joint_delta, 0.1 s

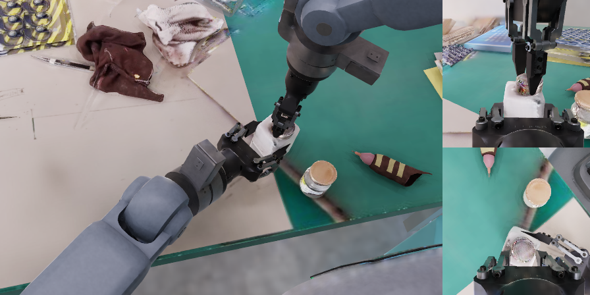R joints -116 -76 63 101 -51 43 -3, 427 -89 101, 0 1 -100, -78 63 1, 39. L joints 46 -52 21 -105 -30 13 11, 431 -90 55, 47 -81 -34, -87 -50 0, 58. Camera 38 199 852, 43 -21 -88, -23 -97 12

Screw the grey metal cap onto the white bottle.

R507493492502532496483495 L500500499501499499499459
